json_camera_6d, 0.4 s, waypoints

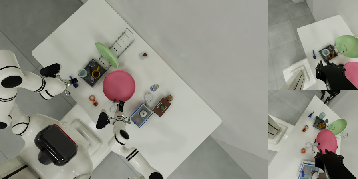R -81 81 1171, -6 -40 91, 35 -87 -36, 21. L -342 -43 1145, -3 -13 99, 93 -38 -2, 24. Camera 1354, 1 -7 -100
{"right": {"position": [-0.081, 0.081, 1.171], "rotation": [-0.937, -0.295, -0.189, 0.345, -0.868, -0.358], "gripper": 0.021}, "left": {"position": [-0.342, -0.043, 1.145], "rotation": [-0.378, -0.916, -0.135, 0.925, -0.378, -0.022], "gripper": 0.024}}

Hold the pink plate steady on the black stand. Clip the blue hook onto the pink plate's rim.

{"right": {"position": [-0.072, 0.081, 1.179], "rotation": [-0.669, -0.645, -0.368, 0.741, -0.611, -0.278], "gripper": 0.022}, "left": {"position": [-0.369, -0.025, 1.269], "rotation": [-0.423, -0.727, -0.541, 0.851, -0.523, 0.037], "gripper": 0.025}}
